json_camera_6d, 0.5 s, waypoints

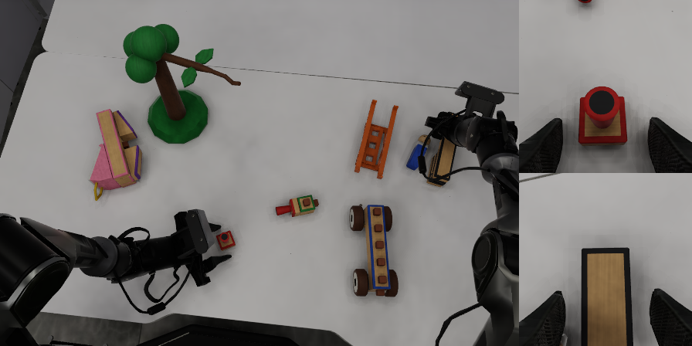R 418 -95 911, 16 -16 97, 94 32 -10, 54. L -82 142 857, 66 0 75, 36 87 -32, 57. Camera 870, 0 -35 -94
{"right": {"position": [0.418, -0.095, 0.911], "rotation": [0.292, -0.935, -0.199, 0.943, 0.316, -0.101], "gripper": 0.054}, "left": {"position": [-0.082, 0.142, 0.857], "rotation": [0.655, -0.484, -0.580, 0.363, 0.875, -0.321], "gripper": 0.057}}

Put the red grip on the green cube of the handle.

{"right": {"position": [0.414, -0.094, 0.913], "rotation": [0.296, -0.936, -0.192, 0.944, 0.317, -0.091], "gripper": 0.020}, "left": {"position": [-0.082, 0.142, 0.858], "rotation": [0.672, -0.489, -0.557, 0.357, 0.872, -0.335], "gripper": 0.019}}
